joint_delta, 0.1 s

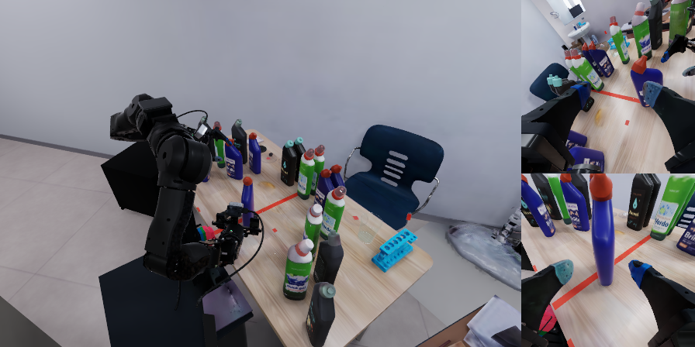R joints -33 29 -15 90 -1 21 34, 181 -70 128, 68 71 -18, 72 -69 0, 73. L joints 40 -54 -13 115 -7 -32 -27, 224 117 266, 55 -82 -19, -80 -44 -42, 68. Camera -120 -639 784, 44 66 -60, 83 -55 0

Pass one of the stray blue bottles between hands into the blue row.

R504498497494498499503499 L426432540480484494499494
